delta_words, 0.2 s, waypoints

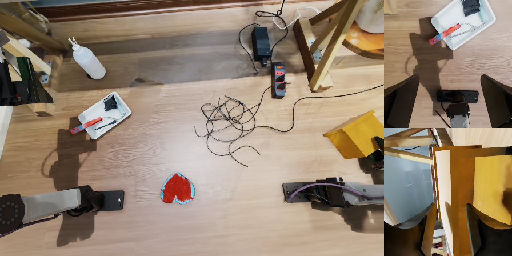R 643 624 143, 0 19 98, 5 98 -19, 42. L -427 405 212, -4 89 45, 100 0 8, 87. Camera 708, -1 95 31, 100 2 0

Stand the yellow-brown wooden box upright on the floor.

R up 1 away 2 tipaway 2 tipright 2 close 1
